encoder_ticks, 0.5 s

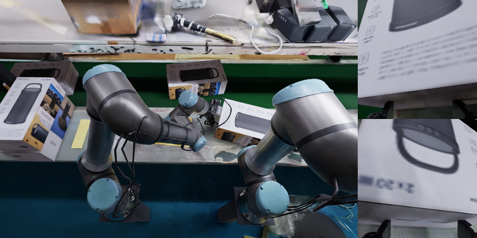R joints 11 -93 138 -117 -56 16, 329 -530 69, 50 37 -78, 86 -27 42, 88. L joints 34 -63 119 -184 -100 236, 443 -176 69, 20 -59 -78, -86 27 -42, 78. Camera -113 29 953, 52 1 -86, 2 -100 0
2171,995,3623,717,1410,2229,88,2440,1335,3403,-45,913,4730,78

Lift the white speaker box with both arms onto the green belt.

2181,985,3630,712,1413,2240,88,2432,1340,3396,-43,918,4724,88
